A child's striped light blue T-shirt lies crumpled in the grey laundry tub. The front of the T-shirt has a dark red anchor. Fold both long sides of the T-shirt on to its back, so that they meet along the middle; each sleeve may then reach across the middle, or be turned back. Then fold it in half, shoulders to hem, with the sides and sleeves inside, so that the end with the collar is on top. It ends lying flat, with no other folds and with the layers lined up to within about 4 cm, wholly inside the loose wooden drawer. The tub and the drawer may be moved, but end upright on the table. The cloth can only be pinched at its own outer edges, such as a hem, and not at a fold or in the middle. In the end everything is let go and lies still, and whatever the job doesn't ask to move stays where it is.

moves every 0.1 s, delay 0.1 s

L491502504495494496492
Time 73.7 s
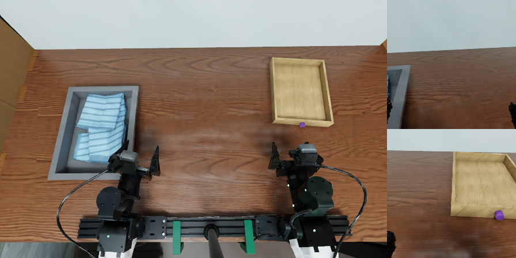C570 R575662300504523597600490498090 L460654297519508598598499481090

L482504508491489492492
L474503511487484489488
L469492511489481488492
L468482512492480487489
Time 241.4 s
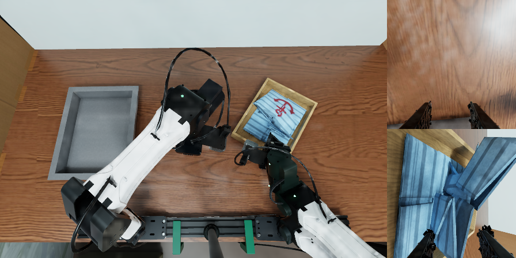C570 R563674308508551586513414550030 L496653295500600499487499401027

hold
hold
hold
R495489503498504507506
R490478506495507514506
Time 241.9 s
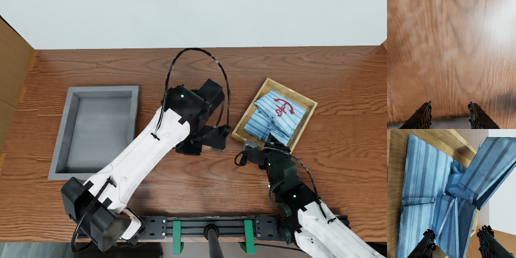C570 R563675307508553584513415552032 L496653295500600499487499401027

R485462513496511520508
R478449519500513525506
R480456519499514526508
R483464519497514527506
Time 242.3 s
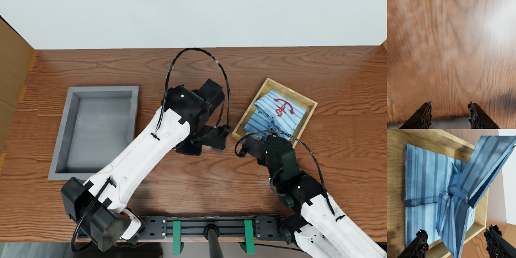C570 R561668308508562578529424558042 L496653295500600499487499401027

R488474523496513526509
R493482525497512523506
R497488524497510520500
R497491519497508516506
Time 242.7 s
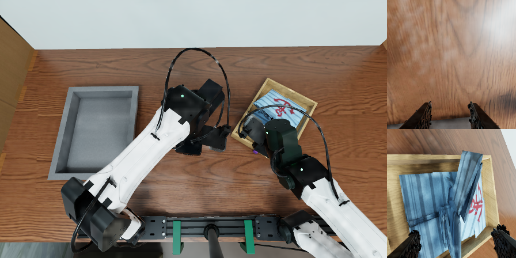C570 R558663314504568573552436557052 L496653295500600499487499401027

R497491517498506514506
R497490515499505511500
R498490515499504510500
R498490515499504509500
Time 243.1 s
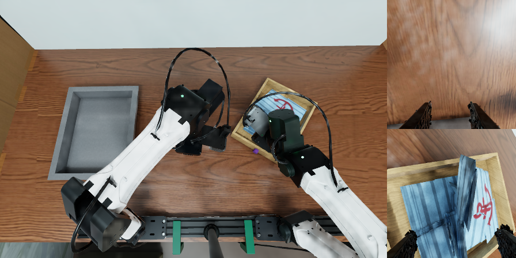C570 R558663318500571570563445556057 L496653295500600499487499401027

R499490515499504509500
R499490513500504508500
R499490510501503506500
R499490508501502504500
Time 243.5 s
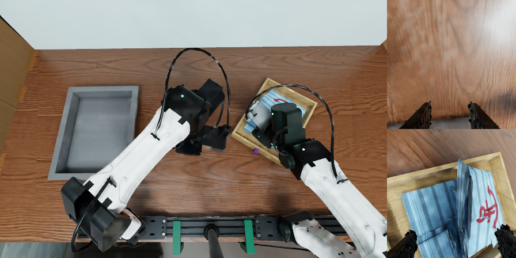C570 R558663320498573568568451555057 L496653295500600499487499401027

R499489507501502503500
R500489507
R500489507
R500492506
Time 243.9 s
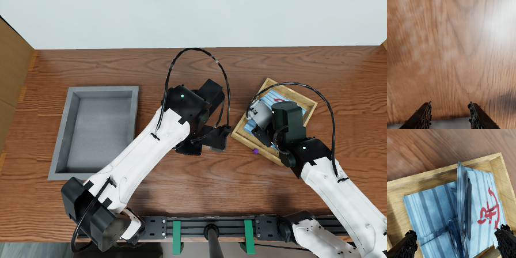C570 R558662321497573568570453554057 L496653295500600499487499401027

R500496503
hold
hold
hold
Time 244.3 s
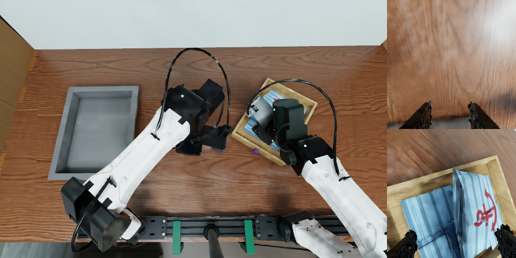C570 R558661322497573569571453553057 L496653295500600499487499401027

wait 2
R501504504
R502508509
R502512512501499500496
R501512513
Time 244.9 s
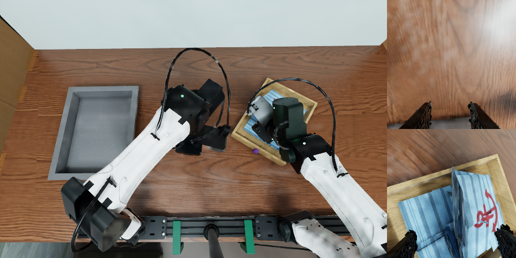C570 R558662324497573569571454552057 L496653295500600499487499401027

R501513510500498499495
R501515507
R501512506
R500508503
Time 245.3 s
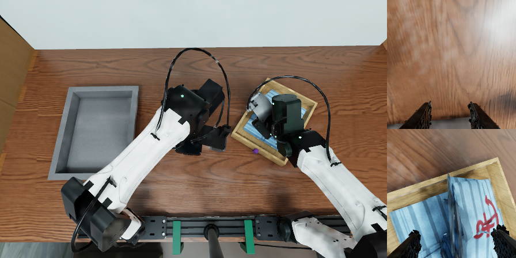C570 R559666328497572569572454552052 L496653295500600499487499401027

R500507502
R500507504
R501509505
R501510505
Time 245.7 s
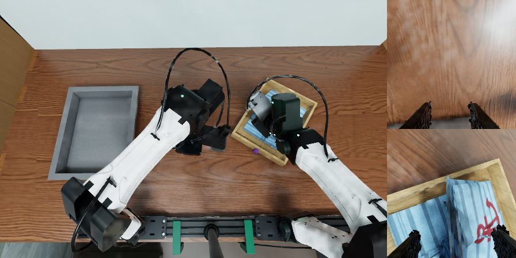C570 R559667330497572569572454552052 L496653295500600499487499401027

R501507503
R500505501500499499460
R500502500501499499460
R499502500501499499470
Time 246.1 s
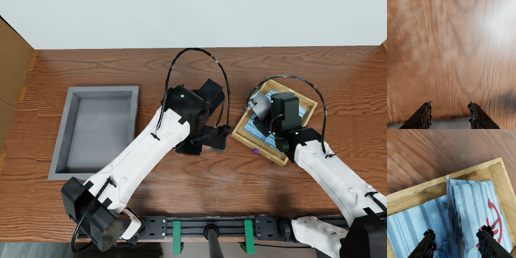C570 R559669331497573569572454552021 L496653295500600499487499401027

R499503499500499499487
R500503499500499499489
R500503498500499499489
R500504498500499499489
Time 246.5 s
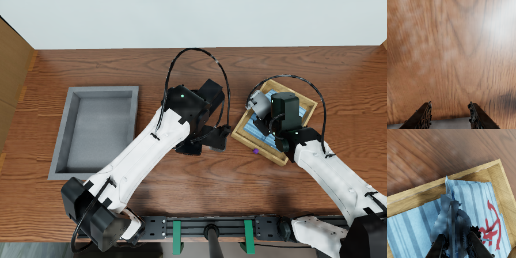C570 R559668331497572569572453552012 L496653295500600499487499401027

R500505497
R500505496
R500505496
R500503497
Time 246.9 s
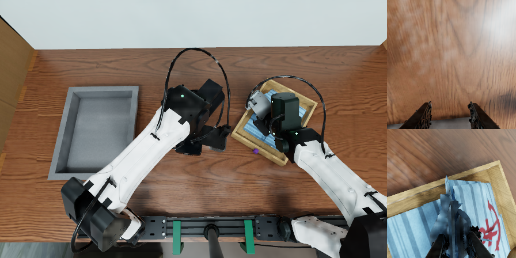C570 R559669331496572570571453552012 L496653295500600499487499401027

R500502498
hold
hold
hold
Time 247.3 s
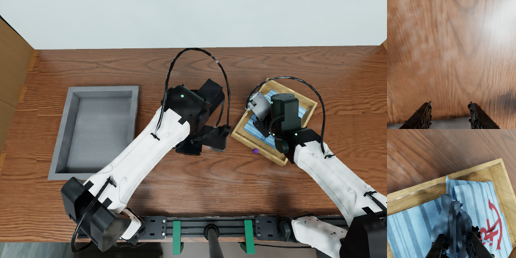C570 R559670331497572569571453553012 L496653295500600499487499401027

hold
hold
hold
hold
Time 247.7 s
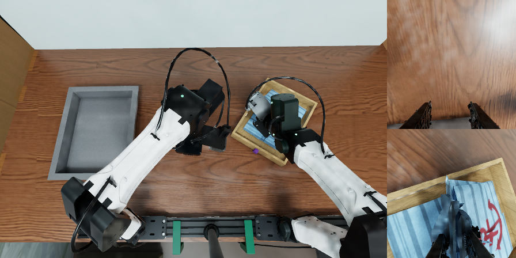C570 R559670331497572569571453553012 L496653295500600499487499401027

R501491502500502492490
R502482504501504484490
R503474509503506477490
R507466516506508474490
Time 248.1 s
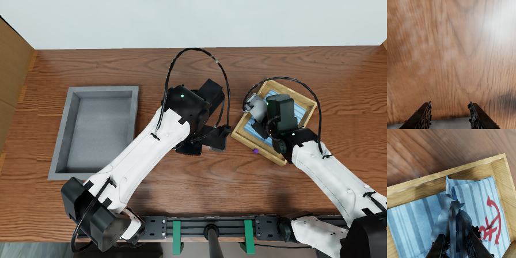C570 R559669329502574567567449554012 L496653295500600499487499401027

R511467519506509473490
R514468519506510472490
R512474516505508479490
R509479511505506486490
